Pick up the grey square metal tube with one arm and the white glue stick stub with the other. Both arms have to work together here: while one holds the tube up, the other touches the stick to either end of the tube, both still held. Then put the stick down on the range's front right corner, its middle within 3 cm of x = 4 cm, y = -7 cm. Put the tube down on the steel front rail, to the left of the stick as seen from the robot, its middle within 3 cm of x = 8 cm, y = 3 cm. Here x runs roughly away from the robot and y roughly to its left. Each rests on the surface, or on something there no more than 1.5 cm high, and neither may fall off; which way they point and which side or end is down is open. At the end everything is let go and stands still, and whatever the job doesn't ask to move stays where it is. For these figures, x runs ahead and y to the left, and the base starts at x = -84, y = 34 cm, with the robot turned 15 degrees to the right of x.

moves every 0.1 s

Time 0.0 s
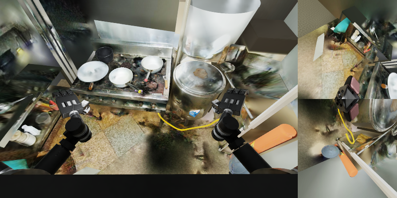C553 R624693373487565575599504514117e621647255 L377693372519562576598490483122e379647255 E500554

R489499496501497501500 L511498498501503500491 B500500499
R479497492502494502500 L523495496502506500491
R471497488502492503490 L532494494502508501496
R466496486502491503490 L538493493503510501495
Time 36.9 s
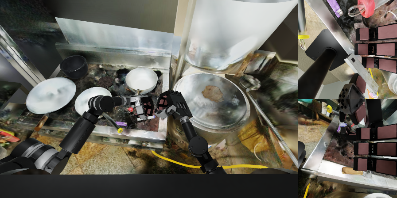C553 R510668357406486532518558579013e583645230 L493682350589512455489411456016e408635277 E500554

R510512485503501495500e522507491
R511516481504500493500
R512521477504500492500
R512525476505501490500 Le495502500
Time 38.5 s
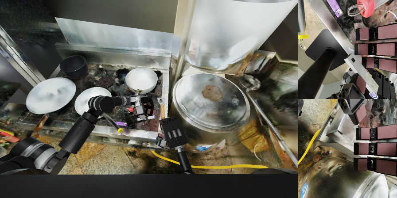C553 R517708341412526538543515589012e589648235 L493682350589512455489411456016e407635277 E500554

R499510500
R499506501
R500503501
Re495499498
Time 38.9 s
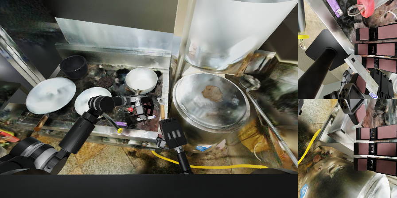C553 R516711341411527538543515589012e586647237 L493682350589512455489411456016e407635277 E500554

Re496499497
hold
hold
hold
L500502499504499501500
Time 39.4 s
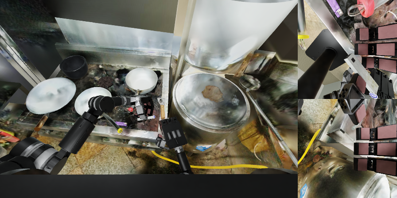C553 R517711341412527538543515589012e585647237 L493682350589513456490412454016e407636276 E500554

L500504498507498502500
L500507495510497503500
L500509495514496505500
R500499500500500500513 L501511493515496505500
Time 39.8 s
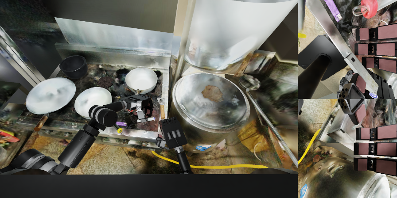C553 R516711341412527538543515589017e585647237 L493685350590525464498421438016e408641265 E500554

R500499500500500500513 L501510492515497505500
R501499500 L501511492515496506500
R500498500 L502511493516496505500
R500498500e497499495 L502511492515496505500
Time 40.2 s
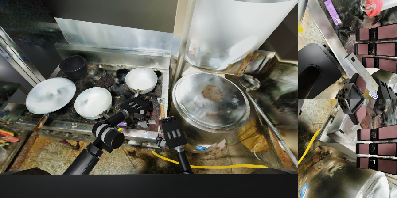C553 R516710341411527538543515589025e586647236 L493688348589541478508440420016e412645248 E500554

R500498500e497499495 L501511492514496505500
R501499499 L501511492515496505500
R500498500 L501511493515496505500e524493462
R500495500 L503512491513496504500
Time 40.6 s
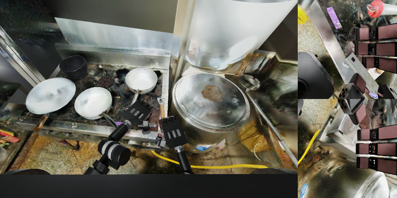C553 R516708341412527538543515589025e586647234 L493692346585552495518463409016e420643232 E500554

R500492500 L502512492514496504500
R501488500 L502513492515496505500
R501485500 L502514493515496505500
R503482500 L502515493514496505500
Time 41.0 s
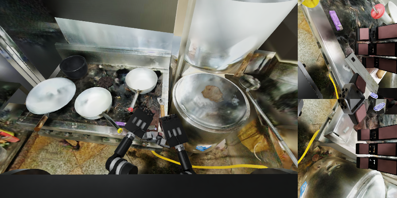C553 R517702341412527538543515589025e589648230 L493697343581557515526488404016e423642226 E500554

R505480501 L501517493514496505500e496504507
R507481503 L501521495510498503500e492506516
R509482503 L501523498505499502500
R508485503 L501518500
